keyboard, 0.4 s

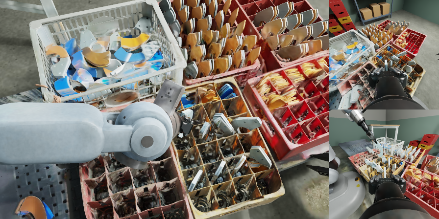R 380 727 235, -72 57 40, 49 0 87, 30. L 48 680 340, 28 82 50, 87 0 -50, 12. Camera 987, 0 88 47, 100 0 0

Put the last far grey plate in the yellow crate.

L> d1 f29 x12
